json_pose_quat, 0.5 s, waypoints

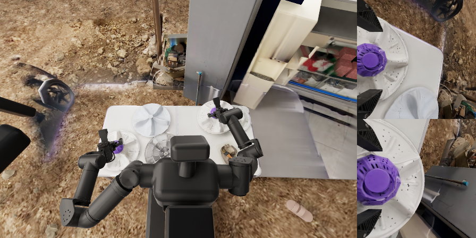R 610 -264 83, 58 -1 -81, 25 -95 20, 108. L 302 483 167, 62 17 -76, 26 -96 0, 108. Camera -171 41 1383, 48 0 -88, 3 -100 2
{"right": {"position": [0.610, -0.264, 0.083], "rotation": [0.056, 0.939, 0.153, 0.302], "gripper": 0.108}, "left": {"position": [0.302, 0.483, 0.167], "rotation": [0.046, -0.931, -0.125, -0.341], "gripper": 0.108}}

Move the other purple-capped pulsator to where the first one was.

{"right": {"position": [0.609, -0.264, 0.080], "rotation": [0.055, 0.940, 0.154, 0.301]}, "left": {"position": [0.301, 0.484, 0.169], "rotation": [0.047, -0.930, -0.124, -0.341]}}
